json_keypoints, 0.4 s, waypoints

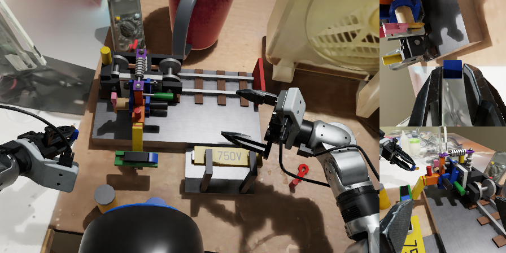R 314 -146 159, 39 91 -10, 92 -39 1, 81. L 308 148 86, 64 -53 -56, -47 31 -83, 17. Camera -3 -2 716, 46 -10 -88, -5 -99 9
{"right": {"points": [266.6, -255.5, 171.2, 267.3, -125.8, 158.5, 360.4, -165.9, 159.1]}, "left": {"points": [231.1, 211.5, 152.5, 299.0, 153.4, 70.3, 316.5, 142.1, 101.2]}}

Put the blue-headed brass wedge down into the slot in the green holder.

{"right": {"points": [266.8, -255.5, 171.2, 267.0, -125.8, 158.5, 360.7, -165.9, 159.2]}, "left": {"points": [247.7, 205.2, 176.5, 278.6, 122.8, 94.2, 294.6, 119.7, 105.8]}}
